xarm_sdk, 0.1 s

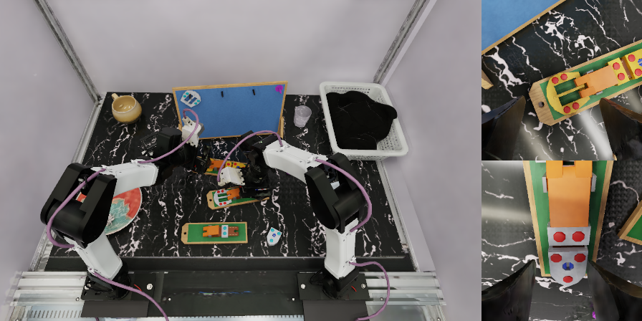R 301 -97 29, -7 23 -97, 98 20 -2, 54. L 409 104 71, 67 -47 -57, -52 -85 9, 83. Camera -124 -21 889, 54 -2 -84, 0 -100 2
right.set_servo_cartesian([301.1, -96.6, 29.3, -178.8, -13.7, 101.2])
right.set_gripper_position(542)
left.set_servo_cartesian([409.3, 103.8, 70.7, 170.8, -54.9, -24.0])
left.set_gripper_position(843)

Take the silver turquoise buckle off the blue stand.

right.set_servo_cartesian([305.6, -95.9, 78.8, -180.1, -14.6, 102.0])
left.set_servo_cartesian([458.3, 113.2, 151.1, 150.7, -61.6, 14.6])
left.set_gripper_position(848)
